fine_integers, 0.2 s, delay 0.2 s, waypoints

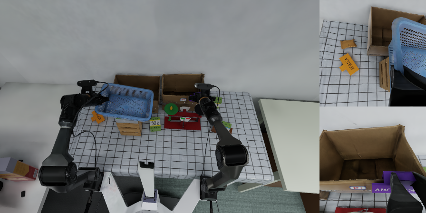R 470 -240 218, 80 3 -59, 4 -100 0, 26. L 332 279 302, 62 -13 -78, 1 -98 18, 5. Camera -155 -40 1026, 54 3 -84, 7 -100 2
46992,-24010,21755,-27873,-494,-14094,2577,33168,27859,30239,28127,1038,9693,487

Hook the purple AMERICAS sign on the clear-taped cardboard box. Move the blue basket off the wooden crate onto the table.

47132,-24180,20961,-27889,-640,-14003,0,33081,27847,30317,28140,1086,9702,0
